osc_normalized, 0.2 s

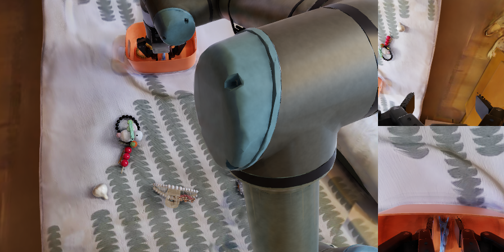R 681 -145 40, 0 0 -100, 29 96 0, 33. L 375 321 430, 48 1 -88, 1 100 2, 88. Camera 144 3 760, 39 -17 -91, -39 -92 0

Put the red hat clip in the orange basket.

[-0.001, -0.004, 0.117, 0.000, 0.000, -0.014, 0.26, 0.000, 0.000, 0.000, 0.000, 0.000, 0.000, -1.00]
